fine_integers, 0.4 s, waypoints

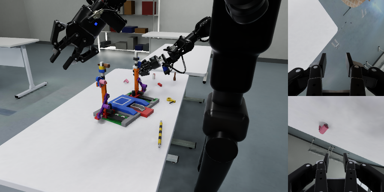R 537 -219 87, 83 24 -49, -44 84 -32, 33. L 452 472 327, 53 39 -75, 39 67 63, 37. Camera 28 912 470, 34 -85 -40, -93 -37 0
53672,-21867,8697,-6819,19737,-581,3323,45238,47236,32679,7975,24811,7978,3738

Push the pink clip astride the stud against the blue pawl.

55796,-24105,4992,-1161,21856,-214,3442,45237,47243,32684,7979,24808,7977,3778
